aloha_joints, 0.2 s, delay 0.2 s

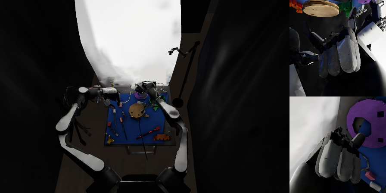R joints -10 -113 127 12 -29 -99, 603 -7 49, -32 12 -94, -81 -56 20, 48, tips 46 111 68, 49 38 74, 27 75 4, 40 74 -11, 54 71 -26. L joints 16 -64 103 94 -62 -61, 438 166 155, -74 -61 -29, 64 -77 0, 20, tips 31 -98 70, 28 -54 73, 13 -73 13, 26 -76 -3, 41 -77 -15. Camera -139 -24 1206, 53 0 -85, 0 -100 0
[0.279, -1.122, 1.803, 1.641, -1.090, -1.068, 0.21, 0.031, -0.098, 0.070, 0.028, -0.054, 0.073, 0.013, -0.073, 0.013, 0.026, -0.076, -0.003, 0.041, -0.077, -0.015, -0.167, -1.971, 2.222, 0.214, -0.512, -1.734, 0.49, 0.046, 0.111, 0.068, 0.049, 0.038, 0.074, 0.027, 0.075, 0.004, 0.040, 0.074, -0.011, 0.054, 0.071, -0.026]

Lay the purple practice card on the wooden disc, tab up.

[0.279, -1.122, 1.803, 1.641, -1.090, -1.068, 0.25, 0.031, -0.098, 0.070, 0.028, -0.054, 0.072, 0.013, -0.073, 0.013, 0.026, -0.076, -0.003, 0.041, -0.077, -0.015, -0.173, -1.958, 2.217, 0.214, -0.488, -1.746, 0.55, 0.046, 0.111, 0.068, 0.049, 0.038, 0.074, 0.027, 0.075, 0.004, 0.040, 0.074, -0.011, 0.054, 0.071, -0.026]
